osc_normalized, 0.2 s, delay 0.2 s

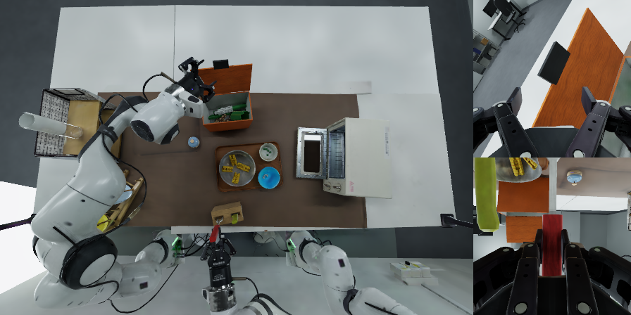R 199 62 264, 90 17 -39, -19 98 -1, 22. L 814 91 338, 79 -43 -43, -60 -48 -64, 76. Camera 435 -17 874, 9 0 -100, 0 -100 0

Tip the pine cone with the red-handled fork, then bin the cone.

[0.003, 0.000, -0.035, 0.000, 0.000, 0.000, 0.99, 0.000, 0.000, 0.000, 0.000, 0.000, 0.000, -0.73]
